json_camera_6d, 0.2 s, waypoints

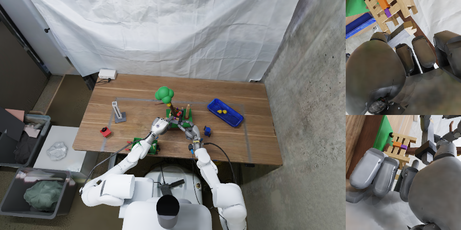R 55 63 1272, -88 -42 22, -40 39 -83, 50, tips -35 -137 237, -32 -197 238, -7 -141 131, 15 -145 126, 32 -145 125. L -7 41 1289, 47 -28 84, 11 -92 -37, 16, tips -45 149 235, -45 172 236, -17 134 146, 1 139 144, 16 149 121. Camera 1299, 2 -51 -86
{"right": {"position": [0.055, 0.063, 1.272], "rotation": [-0.264, 0.816, 0.515, -0.397, 0.395, -0.829], "gripper": 0.050, "thumb": [-0.035, -0.137, 0.237], "index": [-0.032, -0.197, 0.238], "middle": [-0.007, -0.141, 0.131], "ring": [0.015, -0.145, 0.126], "little": [0.032, -0.145, 0.125]}, "left": {"position": [-0.007, 0.041, 1.289], "rotation": [-0.874, -0.269, 0.405, 0.113, -0.923, -0.369], "gripper": 0.016, "thumb": [-0.045, 0.149, 0.235], "index": [-0.045, 0.172, 0.236], "middle": [-0.017, 0.134, 0.146], "ring": [0.001, 0.139, 0.144], "little": [0.016, 0.149, 0.121]}}

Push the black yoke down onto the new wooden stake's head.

{"right": {"position": [0.048, 0.059, 1.273], "rotation": [-0.278, 0.817, 0.505, -0.389, 0.385, -0.837], "gripper": 0.053, "thumb": [-0.035, -0.137, 0.237], "index": [-0.031, -0.197, 0.238], "middle": [-0.007, -0.141, 0.131], "ring": [0.015, -0.145, 0.126], "little": [0.032, -0.144, 0.125]}, "left": {"position": [-0.007, 0.041, 1.289], "rotation": [-0.874, -0.269, 0.404, 0.113, -0.922, -0.369], "gripper": 0.000, "thumb": [-0.045, 0.149, 0.235], "index": [-0.045, 0.172, 0.236], "middle": [-0.017, 0.134, 0.146], "ring": [0.001, 0.139, 0.144], "little": [0.016, 0.149, 0.121]}}
